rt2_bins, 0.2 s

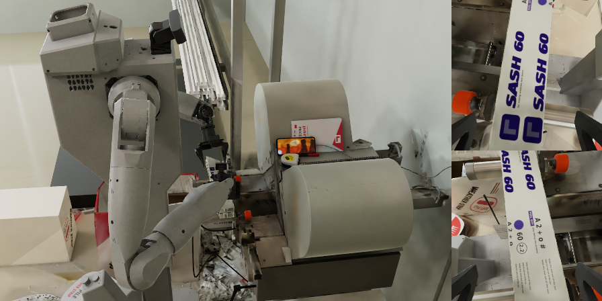R 281 -3 127, 8 66 -74, 99 -12 0, 89. L 282 216 117, 8 -65 -76, -99 -12 0, 89. Camera 68 -1468 1340, 13 82 -56, 99 -15 0

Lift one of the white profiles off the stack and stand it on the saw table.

0 126 130 124 124 135 149 2 126 125 124 133 135 107 2
